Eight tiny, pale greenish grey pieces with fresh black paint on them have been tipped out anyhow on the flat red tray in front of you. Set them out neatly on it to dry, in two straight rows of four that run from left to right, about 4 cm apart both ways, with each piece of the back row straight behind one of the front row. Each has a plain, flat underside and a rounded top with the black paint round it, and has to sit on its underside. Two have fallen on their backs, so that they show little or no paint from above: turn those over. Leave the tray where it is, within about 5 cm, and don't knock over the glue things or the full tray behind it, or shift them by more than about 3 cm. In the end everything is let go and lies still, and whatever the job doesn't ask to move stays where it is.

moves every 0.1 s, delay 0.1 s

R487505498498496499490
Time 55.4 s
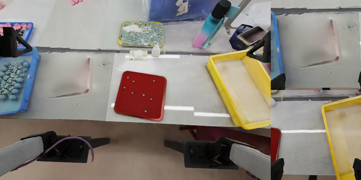C570 R591566304501590544600502494090 L411568308496588548600505498090

R475511496495491498490
R464518493493488498484
R461521491492488498489
R464522490492489498494
R465522490493490498489
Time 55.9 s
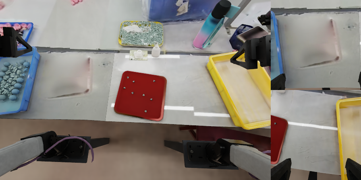C570 R577573303495593536599501512070 L411568308496588548600505498090

R467523491493490498489
R467524492494491498494
R468525494495491498489
R468528495494491498489
R468529496494491498494
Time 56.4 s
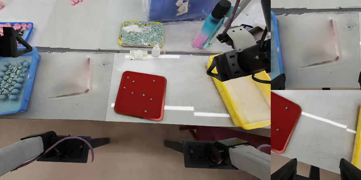C570 R562583299492596525596501528050 L411568308496588548600505498090

R469530497495491498489
R469531497495491497489
R470531497495492497494
R470532498496492497489
R470532498496492497489
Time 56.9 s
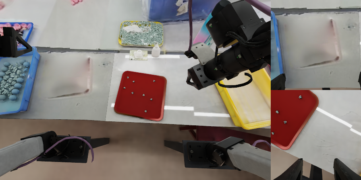C570 R548596298492598515591501542035 L411568308496588548600505498090

R471532497496492497494
R471533498496492497492
R472535497497492497493
R472535496497492497500
R473535496497492497500
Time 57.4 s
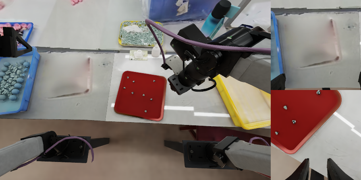C570 R535610296494600508584500554023 L411568308496588548600505498090

R473535497497492497500
R474536497497492496500
R475536496497492496500
R478533496497493496500
R482527496498494497500
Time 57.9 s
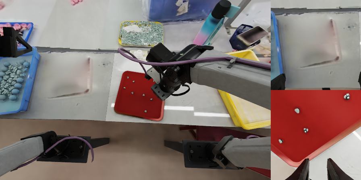C570 R524624295498600503577500564023 L411568308496588548600505498090

R486522497498495498500
R490514498499497498500
R492512498499497498500
R492510498499497498500
R492509498499497498500
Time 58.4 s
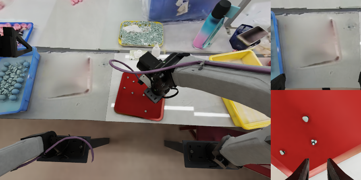C570 R519631294499600501574500567023 L411568308496588548600505498090

R493508498499497498500
R493506499
R493506500
R493506500500497499500
R494504500
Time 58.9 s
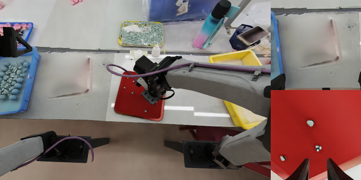C570 R518634294500600500573500569023 L411568308496588548600505498090

R495502500
R497499500
R498499499
R498499499
R498499499
hold
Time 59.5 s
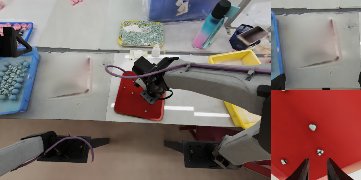C570 R516635294499600501572500570023 L411568308496588548600505498090

R502500498
R503501497
R503501498
R502501498
hold
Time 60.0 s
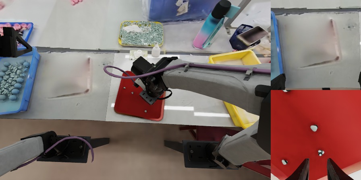C570 R516635294501600500571499570023 L411568308496588548600505498090

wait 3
R503501500499501499500
R506503500
R506507500
R505511501
R504511500
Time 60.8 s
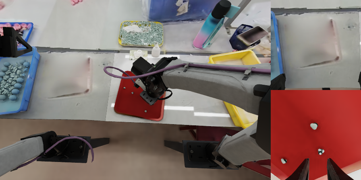C570 R516636293502600499571499570023 L411568308496588548600505498090

R504509500
R504506500
R504505501
R504505500
R504505500
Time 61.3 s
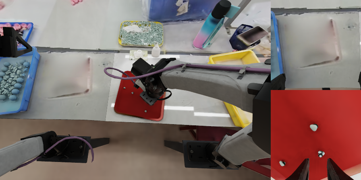C570 R517637293502600499571499571023 L411568308496588548600505498090

R503507500
R502508501
R501510502
R501511502
R500511502
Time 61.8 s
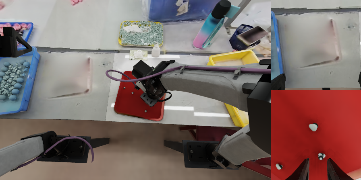C570 R517640293502600499571499571023 L411568308496588548600505498090

R500510502
R501506502
R501503502
R501503502
R501503501
R501503501
R502503501
R502503501
R502503501
R502503501
R502503501
R502503501
R502503501
R502503501
R502501501
R502500501
R502500501499501500484
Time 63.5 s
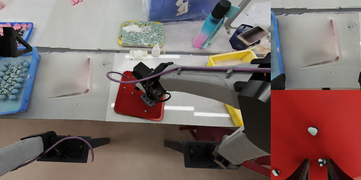C570 R517642293502600499571499571023 L411568308496588548600505498090

R501500502500501501484
R501500502500501501493
hold
hold
hold
R500488501
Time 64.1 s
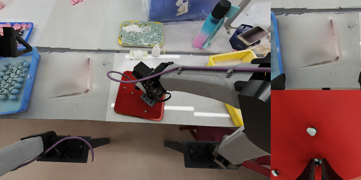C570 R517642293502600499571500570008 L411568308496588548600505498090

R500476500
R502461502
R501446505
R505456514501503501500
R513475518500507500500
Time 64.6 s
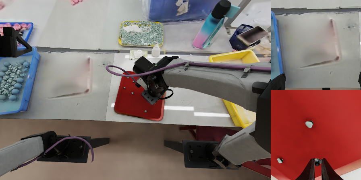C570 R518634295501600499572500569008 L411568308496588548600505498090

R520498518499509499500
R519508516498509498500
R511509511499506499500
R503514505
R498514502
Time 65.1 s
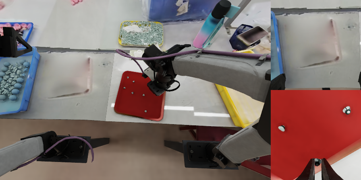C570 R525633302501600498580500560008 L411568308496588548600505498090

R497515500
R498514500
R497509500
R497505500
R497502500
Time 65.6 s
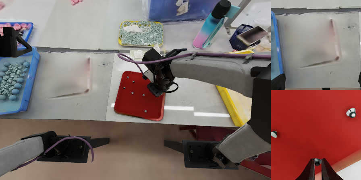C570 R525638302501600498580500560008 L411568308496588548600505498090

R498502499
R498501499
R499501498
R499501498
R499503499
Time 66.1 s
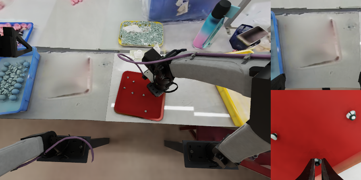C570 R525638303501600499580500560008 L411568308496588548600505498090

R500506499
R500509500
R500510500
R499508500
R499504501
R499501501
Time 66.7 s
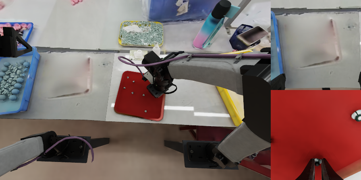C570 R525641302502600498580500560008 L411568308496588548600505498090

hold
hold
hold
hold
R500489500500500500514
R500477500500500500514
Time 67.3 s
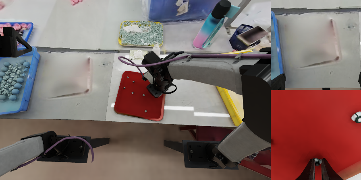C570 R525641302501600499580500560010 L411568308496588548600505498090

R500462500500500500509
R498448502
R496454513502502502500
R497468521501503501500
R499488530500505500500
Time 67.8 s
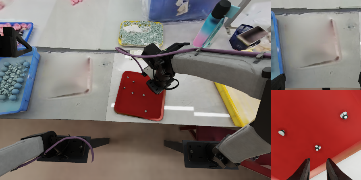C570 R523630305500600500580500560021 L411568308496588548600505498090

R501501536498507499500
R503506527498506498500
R501506523498504499500
R500505521499504499500
R498501518
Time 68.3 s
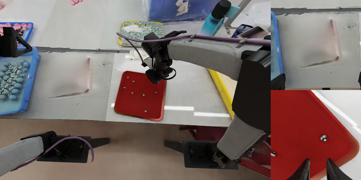C570 R523633316501600498584500554021 L411568308496588548600505498090

R500507512
R502510505
R501513504
R501512504
R501508502
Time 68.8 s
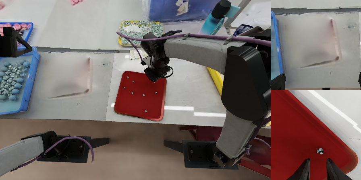C570 R523637319502600498585500553021 L411568308496588548600505498090

R501504503
R501501503
R502501502
R502501502
R502501501
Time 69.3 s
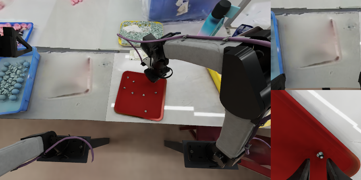C570 R523638319501600498585500553021 L411568308496588548600505498090

R502505501
R502508501
R501510501
R501510500
R500509501
R500509501
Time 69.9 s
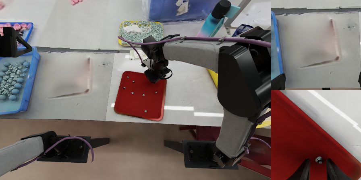C570 R523641319502600498585500552021 L411568308496588548600505498090

R500506502
R500504501
R500504500
R501504500
R501504500
R501504500
R501504500
R501504500
R500504500
R500504500
R500504500
R501504500
R501504500
R501502500
R500500500
R501500500500500500485
R501500500500500500485
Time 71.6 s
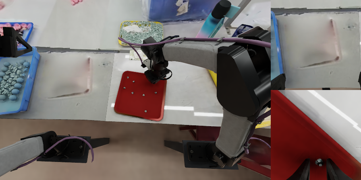C570 R523642319502600498585499552013 L411568308496588548600505498090

R500500499499500501494
hold
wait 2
R500488498
R500476498
R500461498
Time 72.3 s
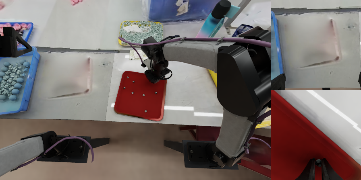C570 R523642319502600498585500552009 L411568308496588548600505498090

R500446497
R499453493502498501500
R499464487504497502500
R500480481503496502500
R501494479502496501500
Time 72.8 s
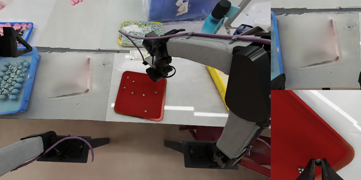C570 R526635315503600495586500552009 L411568308496588548600505498090

R495500489503496502500
R490499499505497504500
R487495506507497505500
R488495507506497504500
R489493505505497504500
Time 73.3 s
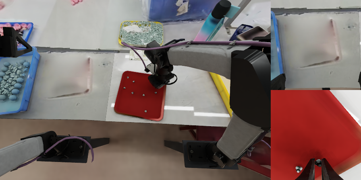C570 R527641312504600495585500553009 L411568308496588548600505498090

R490491504504497503500
R491490502503497502500
R491489502503497502500
R492489501502497502500
R492489501502497502500
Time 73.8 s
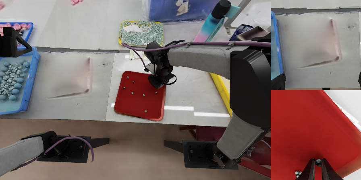C570 R527641312503600496585500553009 L411568308496588548600505498090

R492489501502498502500
R494493502502499502500
R496496503
R497499504
R497502504
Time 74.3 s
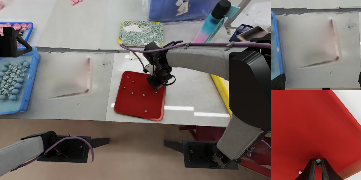C570 R526641312503600497584500554009 L411568308496588548600505498090

R498503504
R499503502
R500503500
R501503499
R501503499
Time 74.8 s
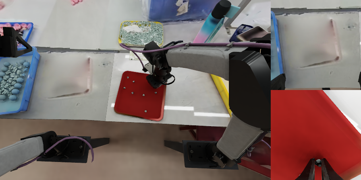C570 R525641313501600499584500554009 L411568308496588548600505498090

R501503499
R501502499
R501502499
hold
hold
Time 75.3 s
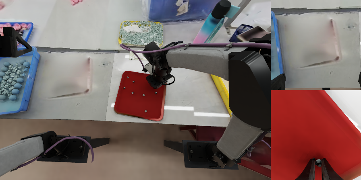C570 R525641313501600499584500554009 L411568308496588548600505498090

hold
R500489500500500500514
R500478500500500500514
R501463500500500500509
R499448501
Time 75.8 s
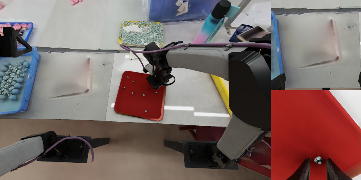C570 R526640312503600497584500554021 L411568308496588548600505498090

R487453505502498501500
R477467505501496500500
R467485504499494499500
R462498502497493498500
R467505502496494497500
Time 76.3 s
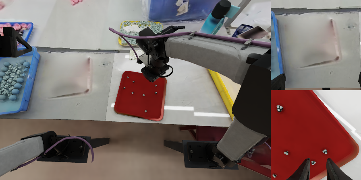C570 R514627316499600502580500560021 L411568308496588548600505498090

R468508502497494497500
R466508504498495498500
R469507504498495498500
R471510503498495498500
R475511502498496497500
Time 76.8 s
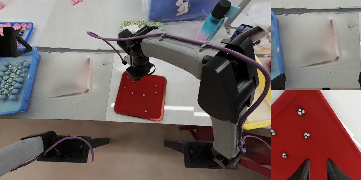C570 R501631319500600501575500566021 L411568308496588548600505498090

R484508501498498498500
R493513499498499498500
R501516497498500498500
R502519498
R502520498
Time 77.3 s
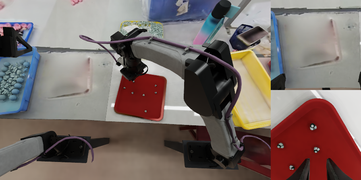C570 R495634319500600500573500568021 L411568308496588548600505498090

R501516499
R500510500
R499507501
R500507500
R500506500
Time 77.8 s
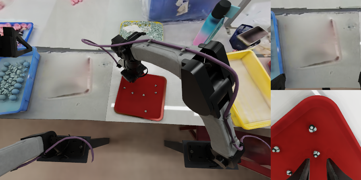C570 R496638319501600499573500568021 L411568308496588548600505498090

R500503500
R499504500
R499505501
R499508501
R500511500
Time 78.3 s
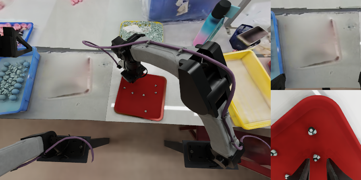C570 R495639319501600499573500568021 L411568308496588548600505498090

R501512499
R502512498
R501508498
R501505499
R502505498
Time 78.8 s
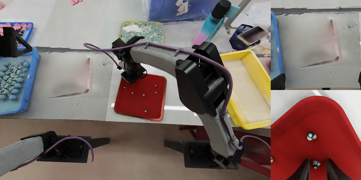C570 R495642319501600499573500568021 L411568308496588548600505498090

R502505498
R502505498
R502505498
R502505498
R502505498
R502505498
R502505498
R502505498
R502505498
R502505498
R502503498
R502500498
R502500498499500499485
R502501498499500499485
R501501498500500499493
R501501498
R501501498
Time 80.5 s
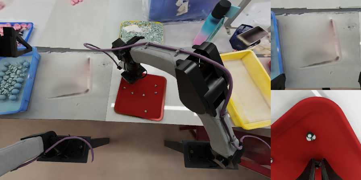C570 R495642320502600500573499568008 L411568308496588548600505498090

R501501498
R501489498
R501477498
R501462496
R500447496
R495454493501499502500
R494466488502497502500
R496480484502497502500
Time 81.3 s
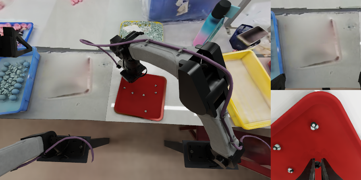C570 R495636317504600497572499569008 L411568308496588548600505498090

R496490484502496502500
R495495494503498503500
R492495503505499505500
R491492509506500506500
R492492509505500506500
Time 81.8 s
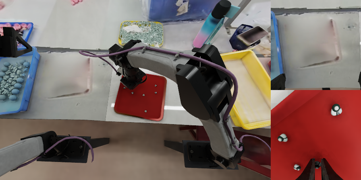C570 R496641311506600495570499572008 L411568308496588548600505498090

R492489508505500505500
R492487508504500505500
R494487507504500504500
R494487507504500504500
R493487507504500504500
R493487507504500504500
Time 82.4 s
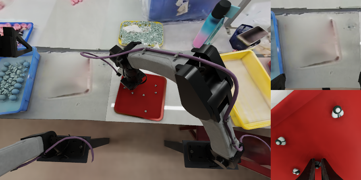C570 R496642311506600496570499572008 L411568308496588548600505498090

R494487507503500504500
R496491505503500503500
R498495503
R499499502
R501504500
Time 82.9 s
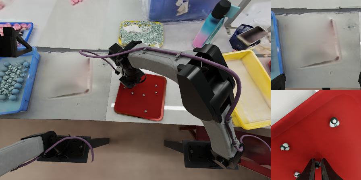C570 R493641313501600500570499572008 L411568308496588548600505498090

R502505499
R502503499
hold
hold
hold
R501489499499500499514
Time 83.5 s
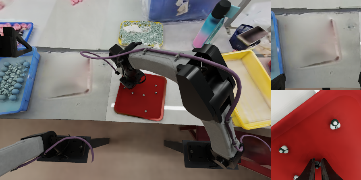C570 R494642313501600500570499572008 L411568308496588548600505498090

R502478499499500499514
R501463499499500499510
R500449500
R494456497500494500500
R490470493500488500500
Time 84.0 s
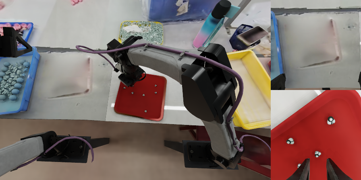C570 R492632314500600501569499572021 L411568308496588548600505498090

R485491487499481498500
R481504483498476497500
R479513486498475497500
R481522488498476496500
R491531492497484496500
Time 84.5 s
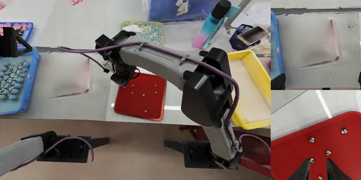C570 R483629310499600503549499587021 L411568308496588548600505498090

R498531495497490496500
R500528499498495498500
R501525499498497498500
R502522498498498497500
R502518498498499497500
